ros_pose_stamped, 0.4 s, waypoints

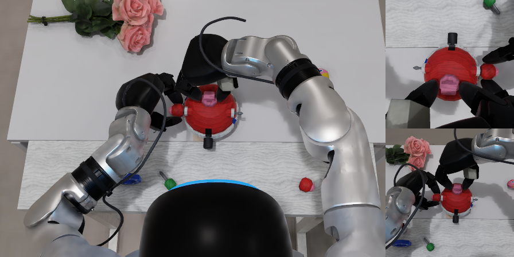R 335 13 124, -15 -5 -99, 5 100 -6, 25, tips -9 60 127, -13 93 124, -48 36 55. L 327 75 79, -3 -63 -77, 100 -7 2, 23, tips 18 68 124, 18 98 128, 51 47 52. Camera -1 2 845, 35 5 -93, -1 -100 -6
right_pose: {position: {x: 0.3346, y: 0.0128, z: 0.1243}, orientation: {x: -0.029, y: -0.996, z: 0.028, w: 0.074}}
right_gripper: {position: 0.0248}
right_thumb: {thumb_x: -0.0091, thumb_y: 0.0603, thumb_z: 0.1268}
right_index: {index_x: -0.0132, index_y: 0.0934, index_z: 0.1237}
right_middle: {middle_x: -0.0475, middle_y: 0.0364, middle_z: 0.0553}
left_pose: {position: {x: 0.3266, y: 0.0745, z: 0.0790}, orientation: {x: 0.690, y: 0.642, z: -0.240, w: 0.235}}
left_gripper: {position: 0.0235}
left_thumb: {thumb_x: 0.0179, thumb_y: 0.0683, thumb_z: 0.1237}
left_index: {index_x: 0.0176, index_y: 0.0984, index_z: 0.1281}
left_middle: {middle_x: 0.0514, middle_y: 0.0468, middle_z: 0.0520}

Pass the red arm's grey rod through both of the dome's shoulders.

right_pose: {position: {x: 0.3404, y: 0.0138, z: 0.1416}, orientation: {x: -0.032, y: -0.997, z: 0.020, w: 0.068}}
right_gripper: {position: 0.0322}
right_thumb: {thumb_x: -0.0091, thumb_y: 0.0605, thumb_z: 0.1267}
left_pose: {position: {x: 0.3267, y: 0.0745, z: 0.0791}, orientation: {x: 0.690, y: 0.642, z: -0.241, w: 0.234}}
left_gripper: {position: 0.0000}
left_index: {index_x: 0.0177, index_y: 0.0987, index_z: 0.1282}
